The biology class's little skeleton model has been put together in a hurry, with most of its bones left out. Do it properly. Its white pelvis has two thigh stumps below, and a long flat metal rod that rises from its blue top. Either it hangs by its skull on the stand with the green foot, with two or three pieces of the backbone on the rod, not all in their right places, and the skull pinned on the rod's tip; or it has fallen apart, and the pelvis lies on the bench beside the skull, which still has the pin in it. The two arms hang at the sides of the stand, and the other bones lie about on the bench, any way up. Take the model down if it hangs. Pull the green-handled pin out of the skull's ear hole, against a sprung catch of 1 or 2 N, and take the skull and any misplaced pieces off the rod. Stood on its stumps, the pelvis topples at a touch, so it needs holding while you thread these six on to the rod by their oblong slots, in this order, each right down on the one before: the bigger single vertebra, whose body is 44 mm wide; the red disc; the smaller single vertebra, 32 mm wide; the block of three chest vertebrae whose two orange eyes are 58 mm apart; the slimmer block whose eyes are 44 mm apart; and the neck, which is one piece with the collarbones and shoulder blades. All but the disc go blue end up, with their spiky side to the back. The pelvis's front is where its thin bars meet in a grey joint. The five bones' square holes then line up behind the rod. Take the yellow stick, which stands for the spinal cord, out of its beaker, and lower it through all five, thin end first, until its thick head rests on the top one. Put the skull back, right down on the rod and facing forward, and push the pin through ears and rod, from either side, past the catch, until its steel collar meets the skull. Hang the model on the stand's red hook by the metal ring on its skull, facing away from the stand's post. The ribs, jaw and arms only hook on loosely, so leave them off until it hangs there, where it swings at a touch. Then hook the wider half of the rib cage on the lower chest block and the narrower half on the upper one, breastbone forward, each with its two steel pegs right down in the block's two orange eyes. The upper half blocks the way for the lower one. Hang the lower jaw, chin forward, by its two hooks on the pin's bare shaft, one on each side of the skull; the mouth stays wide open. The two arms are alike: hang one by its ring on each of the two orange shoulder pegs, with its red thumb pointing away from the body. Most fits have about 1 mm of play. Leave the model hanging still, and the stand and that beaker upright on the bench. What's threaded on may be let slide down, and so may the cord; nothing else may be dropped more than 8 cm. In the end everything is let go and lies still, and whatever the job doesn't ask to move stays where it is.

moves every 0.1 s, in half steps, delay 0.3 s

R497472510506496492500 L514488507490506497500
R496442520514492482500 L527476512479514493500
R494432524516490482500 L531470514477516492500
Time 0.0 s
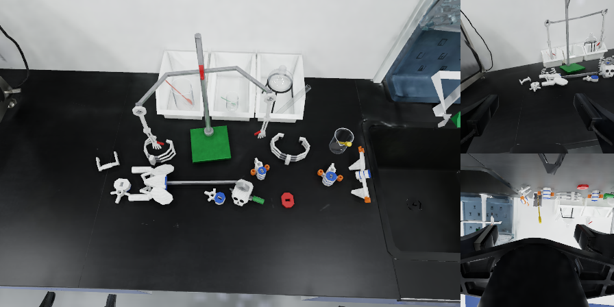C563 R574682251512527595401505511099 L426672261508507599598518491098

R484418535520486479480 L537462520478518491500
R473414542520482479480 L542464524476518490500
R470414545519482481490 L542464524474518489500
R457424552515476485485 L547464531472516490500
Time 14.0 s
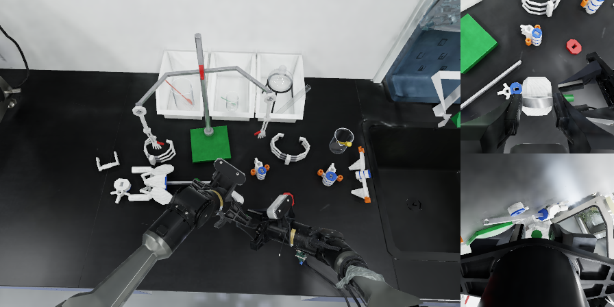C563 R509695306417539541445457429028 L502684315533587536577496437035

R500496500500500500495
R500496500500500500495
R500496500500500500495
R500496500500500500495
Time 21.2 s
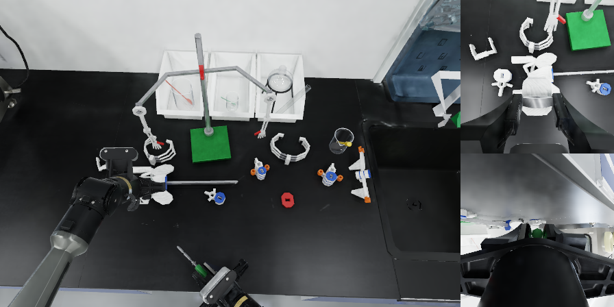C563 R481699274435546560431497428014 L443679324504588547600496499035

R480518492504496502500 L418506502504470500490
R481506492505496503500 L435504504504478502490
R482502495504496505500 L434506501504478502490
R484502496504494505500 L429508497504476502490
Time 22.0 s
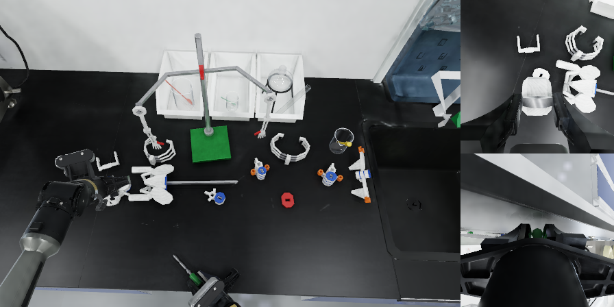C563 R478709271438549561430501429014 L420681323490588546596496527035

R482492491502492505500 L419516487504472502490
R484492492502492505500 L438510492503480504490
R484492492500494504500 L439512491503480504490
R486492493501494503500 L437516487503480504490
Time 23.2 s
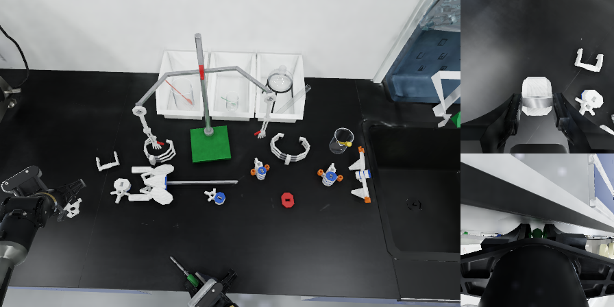C563 R476710271436547560432501427014 L392688317474587543581495559035

L496530503
L496532503
L496530503
L496530503
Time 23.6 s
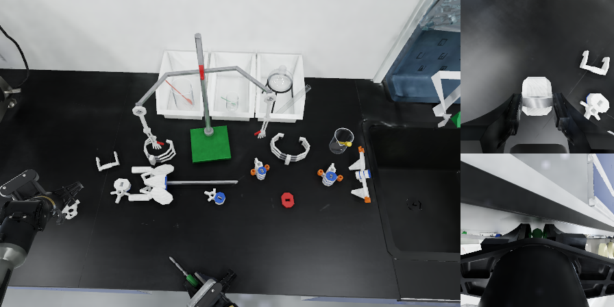C563 R476710271435547560432501427014 L390690317473586543579494561035

L496530503
L496524503
L497520501
L497516501
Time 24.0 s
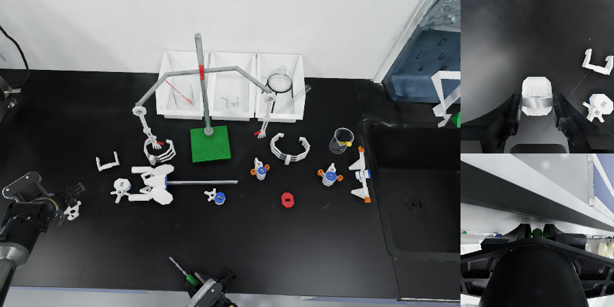C563 R476710271435547560432501427014 L390692317473586543579494561035

L497514501
L497514501
L497514501
L497512501
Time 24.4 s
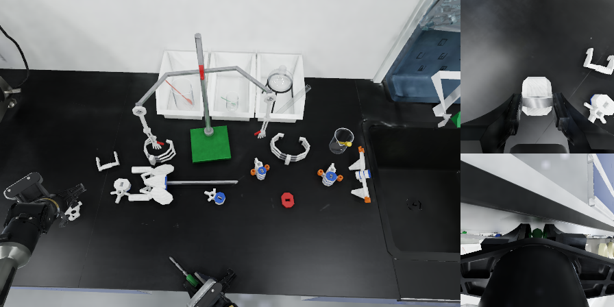C563 R476710271435547560432501427014 L390693317473586543579494561035

L500508500
hold
hold
hold
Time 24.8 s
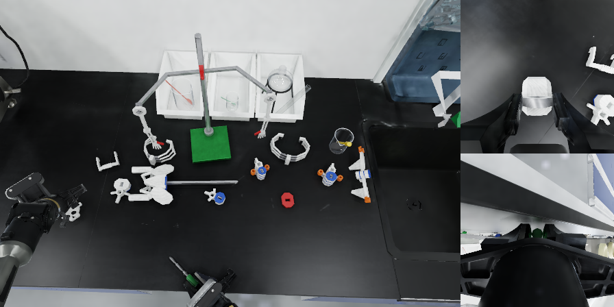C563 R476710271435547560432501427014 L390695317472586543579496560035

hold
R500500500500500500516 L502500501498502499524
R500500500500500500516 L502500501498502499524
R500500500500500500509 L500500500500502500519
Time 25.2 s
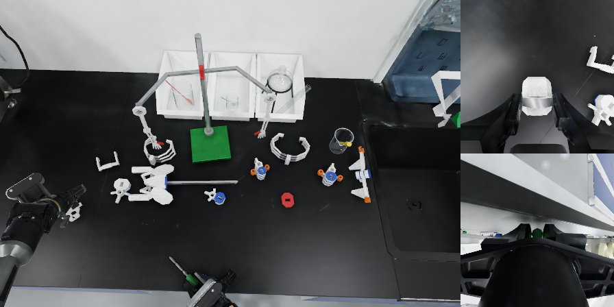C563 R476710271435547560432501427014 L390695317472586542579496561035

hold
hold
hold
hold
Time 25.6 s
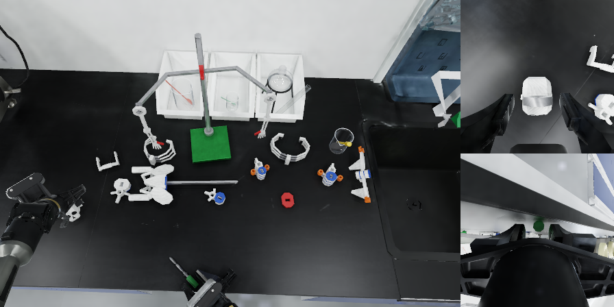C563 R476709271435547560432501427029 L390695317472586543580496560058

hold
hold
hold
hold
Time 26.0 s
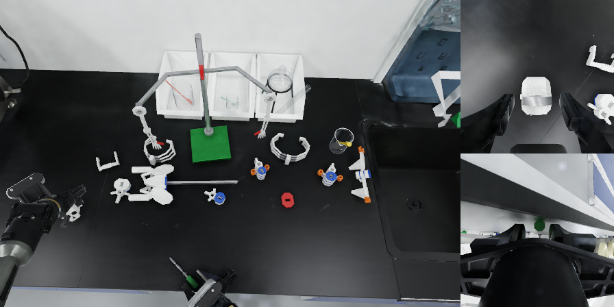C563 R476709271435547560432501427029 L390695317473586543580496560058

R520490483 L508476489
R537478468 L518454478
R552470473497504494500 L531432476496506503500
R556468489498506487500 L541420478494510503500
R542484497498506487500 L532442487495510502500
R530498529494506481505 L536460505490518502500
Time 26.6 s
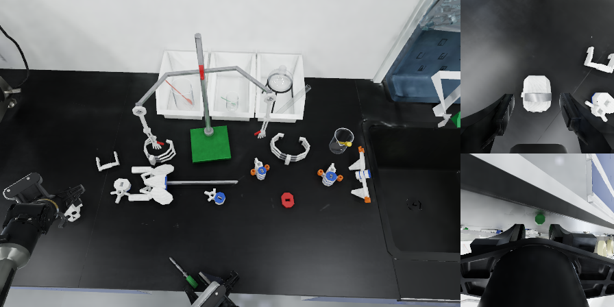C563 R479706268435546560432500427029 L391691316473586543580496560058

R520504556491506475505 L542474522487526502500
R514502555490506477500 L540482523487526502500
R509494559489502478500 L541496526486526501500
R508492565489498478500 L541504529484528501500
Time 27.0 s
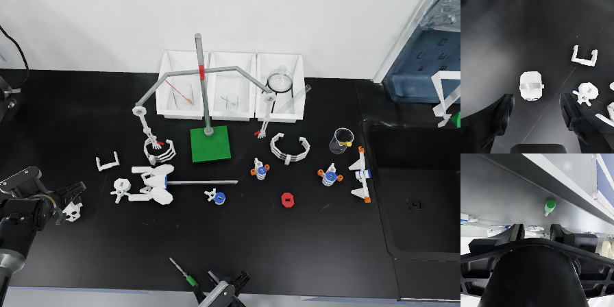C563 R484701270439550562430503429032 L396682315475587543584498554058

R508492563488498480500 L540506528484526501500
R509492564486494479509 L541510529486528501500
R513496566484492478509 L542512527487528500500
R517500570482490479505 L544512528487528500500
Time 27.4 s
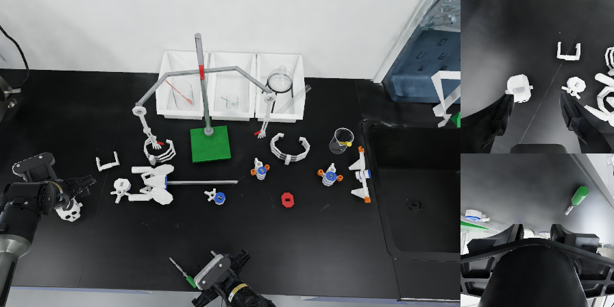C563 R485698282446559560429506430033 L402680321481589541591501541058

R524504569482486479506 L545516526487530500500
R528508567482482479505 L545518526487530500500
R530510563478482482500 L546518524488530498500
R536514560478480486500 L547522522486528497500
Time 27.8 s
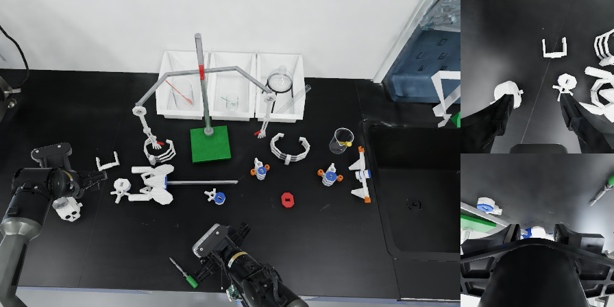C563 R487693295450567555432509427043 L407682326486592537597504526058

R541518555478476486500 L548526521486528497500
R542518549479474489500 L547526518488528498500
R526514523480480494500 L537516508490520497500
R516516513483482498500 L534520504490518497500
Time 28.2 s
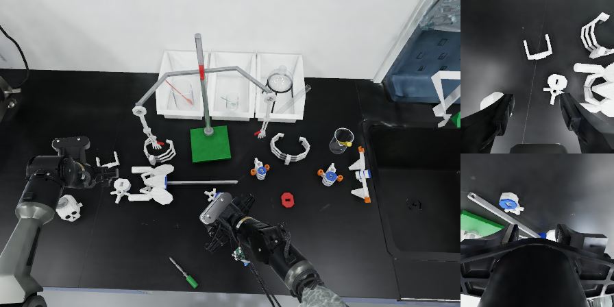C563 R493693309452575546439509421046 L413686331492594533599505509058

R509518509484480501500 L530522502490516497500
R508518511485480503500 L530524502490516497500
R506516505484482505500 L530520500491514495500
R503512499486484506500 L528514499491510495500
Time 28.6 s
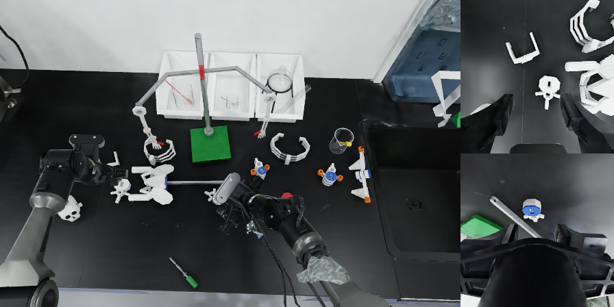C563 R499695318452579538447508416046 L417691334496596529600504498058

R495506488487488507500 L522502496493506496500
R487506482487490507500 L520500492495504497500
R481506481487492507500 L519502490495504497500
R480508483487492507500 L519504490495504497500
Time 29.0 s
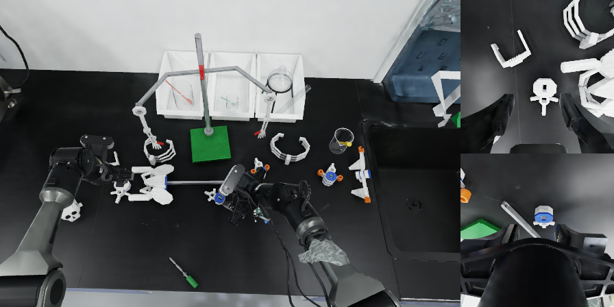C563 R503697323451581532453507412046 L420697336499597525599503490058

R480510483487492507500 L517508489493504496500
R480512483487492507500 L517510489493504496500
R482506479489492508500 L516504491495502497500
R483500477488494510500 L515498490
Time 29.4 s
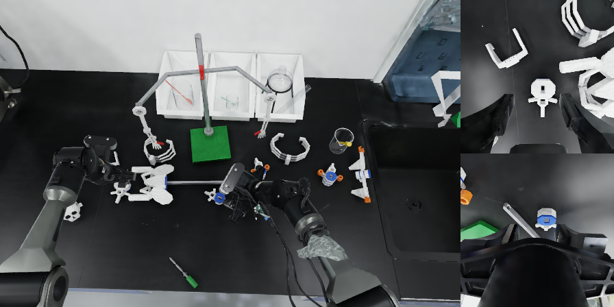C563 R503699324450581531454506411046 L420698336499597523599503489058

R484496475489494508500 L514492491
R484494475489496508500 L514490491
R484494475489496508500 L514490491
R486494475489496508500 L514490491
